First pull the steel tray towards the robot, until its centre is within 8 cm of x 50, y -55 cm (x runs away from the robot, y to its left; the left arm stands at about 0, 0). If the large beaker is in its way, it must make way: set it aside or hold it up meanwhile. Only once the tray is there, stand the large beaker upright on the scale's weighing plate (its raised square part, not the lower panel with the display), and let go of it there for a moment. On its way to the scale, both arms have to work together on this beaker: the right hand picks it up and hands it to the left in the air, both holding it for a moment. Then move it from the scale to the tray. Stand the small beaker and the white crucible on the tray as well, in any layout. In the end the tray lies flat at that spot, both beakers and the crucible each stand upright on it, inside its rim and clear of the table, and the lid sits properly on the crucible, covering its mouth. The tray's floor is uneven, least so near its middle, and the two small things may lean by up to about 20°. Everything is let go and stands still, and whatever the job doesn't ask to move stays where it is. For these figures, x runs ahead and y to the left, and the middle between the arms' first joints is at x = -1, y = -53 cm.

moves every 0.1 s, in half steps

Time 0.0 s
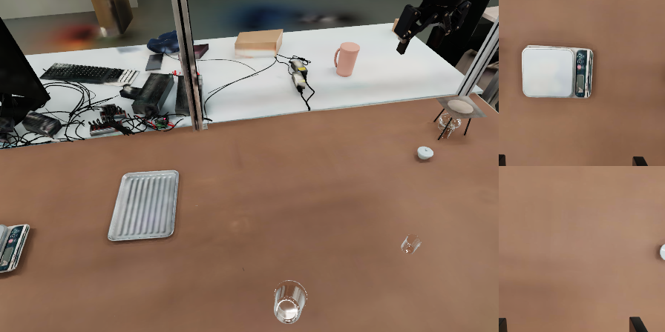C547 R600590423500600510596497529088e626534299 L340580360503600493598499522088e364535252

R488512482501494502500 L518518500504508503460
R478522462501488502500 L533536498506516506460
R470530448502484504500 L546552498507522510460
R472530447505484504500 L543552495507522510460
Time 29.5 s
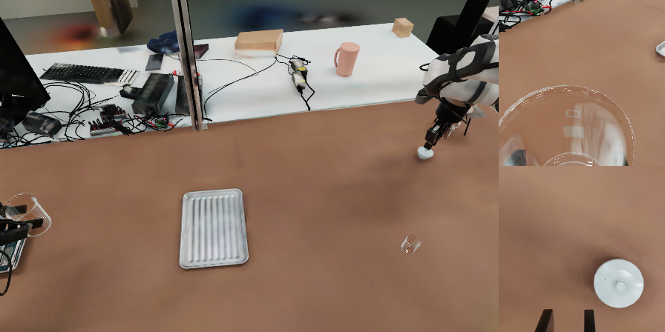C547 R650678437498600502577500564027e623557334 L372663361545562565582500443064e311561241

R526508515499506498500
R536512517497506499500
R526510511497504499500
R515504510
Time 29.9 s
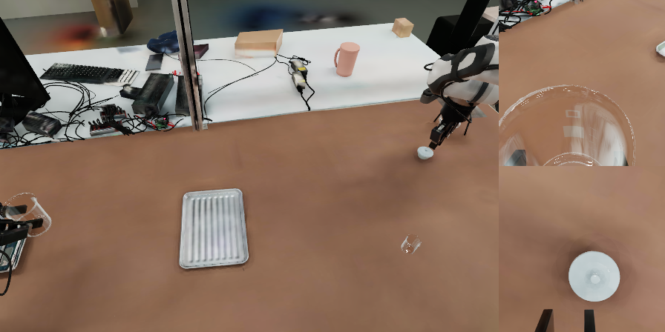C547 R656680440499600501579500561027e624560337 L372663361545562565582500443064e311561241

R511504508499504498500
R515506508
R515506508
R511504508500502500500
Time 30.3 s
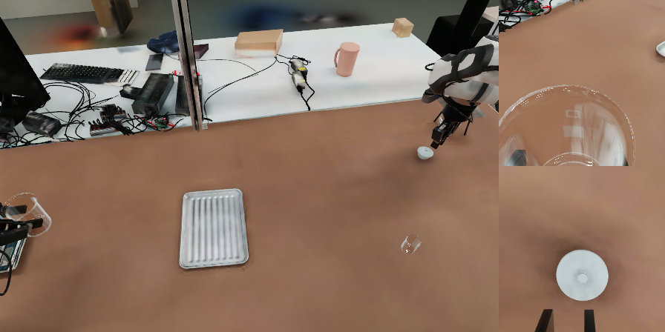C547 R659681441500600500580500560027e625561338 L372663361545562565582500443064e311561241

R513504507
R513506507499502498500
R507504505
hold
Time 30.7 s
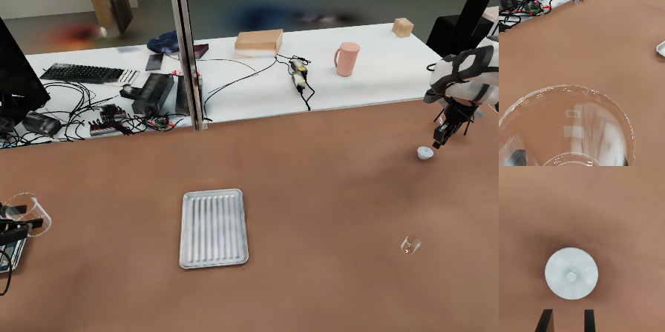C547 R661682442501600500581499559027e626563339 L372663361545562565582500443064e311561241

hold
hold
hold
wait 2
R491514514 L476504497500496500490
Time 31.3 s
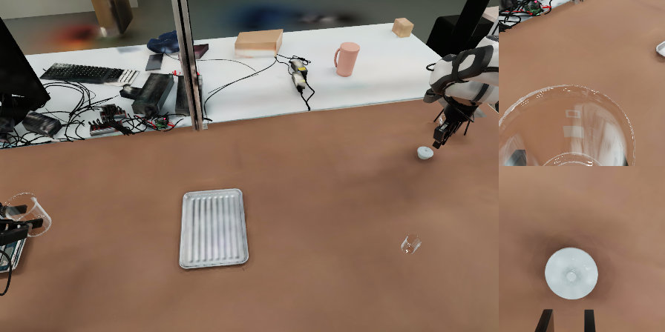C547 R661682442501600500581499559027e625564340 L371663361544562565583500444064e310562240

R482528526 L449508493500494500490
R478544527 L429512490501492502490
R484546520 L432512491502492499490
R497532511 L440510494502494499490
